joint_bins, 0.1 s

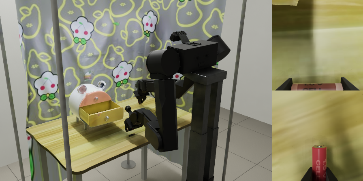R joints -39 -4 13 -45 -8 -33 66, 580 -166 49, 26 -12 -96, -36 -93 1, 13. L joints -14 -7 -18 106 3 15 -53, 317 144 43, 60 -6 -80, -8 -100 1, 50. Camera -940 1160 878, 72 -61 -34, -65 -76 0

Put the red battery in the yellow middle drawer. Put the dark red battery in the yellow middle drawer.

128 128 128 128 128 128 128 0 127 128 128 131 128 128 126 104
